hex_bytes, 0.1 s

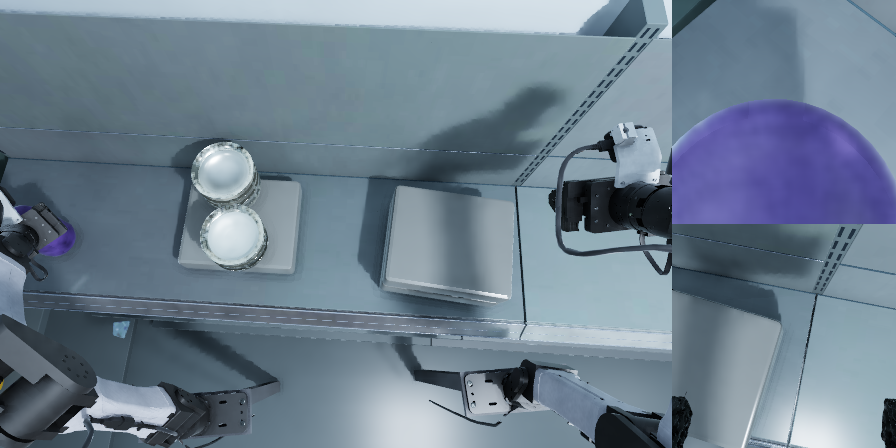R 359 580 231, -6 88 48, 99 1 11, 94. L -598 792 250, -39 79 47, 78 1 62, 77. Camera 898, -1 95 31, 100 1 0

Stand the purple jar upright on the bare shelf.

8008008008008008000008028007FA8008008009EE
